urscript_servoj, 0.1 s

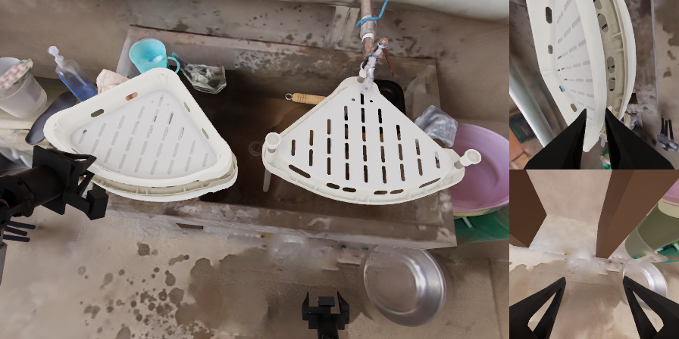R joints 5 -9 1 96 1 -41 1, 602 -284 -346, 78 -7 -62, 3 -99 16, 89. L joints 73 41 -50 -74 -25 0 72, 827 259 134, 62 -23 -75, -68 32 -66, 28. Torso joints -590. Base. Camera 622 -53 677, 36 0 -93, 3 -100 2
servoj([0.0852, -0.1531, 0.0108, 1.6840, 0.0170, -0.7072, 0.0113]) # right
rq_move(3) # right
servoj([1.2735, 0.7194, -0.8650, -1.2986, -0.4314, 0.0055, 1.2545]) # left
rq_move(176) # left
set_torso([-0.590])
set_base([0.000, 0.000, 0.0000])

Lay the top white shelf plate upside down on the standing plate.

servoj([1.2719, 0.7154, -0.8664, -1.2937, -0.4323, 0.0047, 1.2521]) # left
rq_move(255) # left
set_base([0.000, 0.000, -0.0003])
